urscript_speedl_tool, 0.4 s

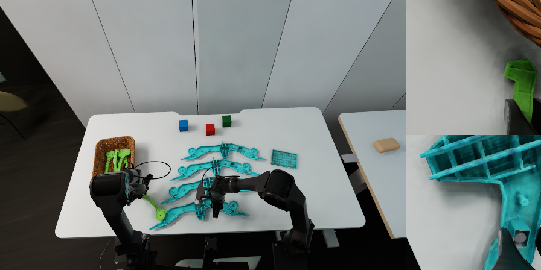R 49 1063 332, 0 100 1, 18 -1 98, 30. L -306 1067 377, -5 100 0, 54 2 84, 15. Camera 1095, -1 83 56, 100 2 0

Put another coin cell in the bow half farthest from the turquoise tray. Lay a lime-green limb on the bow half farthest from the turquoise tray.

speedl(in_tool([0.000, 0.000, 0.000, 0.00, 0.00, 0.00]), a=5) # right
rq_move(176) # right
speedl(in_tool([-0.001, -0.002, 0.001, 0.00, 0.00, 0.00]), a=5) # left
rq_move(255) # left
